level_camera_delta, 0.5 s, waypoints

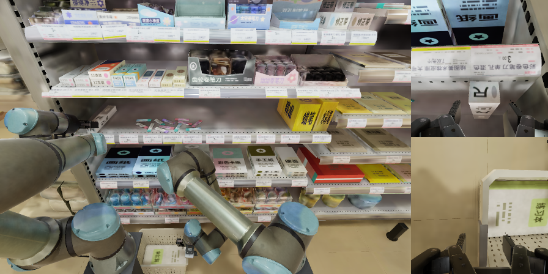R -83 1136 548, -13 97 20, -99 -13 -2, 52. L -509 453 736, 4 55 84, -100 0 4, 64. Camera 1316, 1 57 82, 100 -1 0

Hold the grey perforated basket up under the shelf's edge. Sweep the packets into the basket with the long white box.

R494526506500500500491 L502517526500500500501
